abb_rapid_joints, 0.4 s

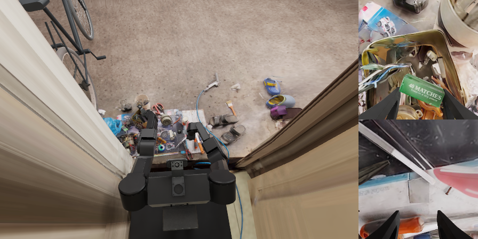R joints -38 10 32 -52 -12 63 74, 477 -121 45, 1 0 -100, 99 -13 1, 43. L joints 54 4 -3 20 15 43 -30, 660 257 99, 47 39 -79, 65 -76 0, 51. Camera -134 7 1438, 49 -3 -87, -5 -100 0
T_ROB_R: MoveAbsJ [-38.4,9.8,32.2,-51.6,-12.1,63.0,73.6], vmax, fine, tool0;
T_ROB_R: g_MoveTo 42.6;
T_ROB_L: MoveAbsJ [54.0,4.4,-3.0,19.6,15.3,42.5,-30.0], vmax, fine, tool0;
T_ROB_L: g_MoveTo 50.7;

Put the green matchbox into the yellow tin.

T_ROB_R: MoveAbsJ [-39.1,9.1,32.4,-50.2,-12.2,63.5,73.4], vmax, fine, tool0;
T_ROB_R: g_MoveTo 42.8;
T_ROB_L: MoveAbsJ [53.7,5.3,-3.0,18.9,15.4,42.2,-30.3], vmax, fine, tool0;
T_ROB_L: g_MoveTo 65.7;
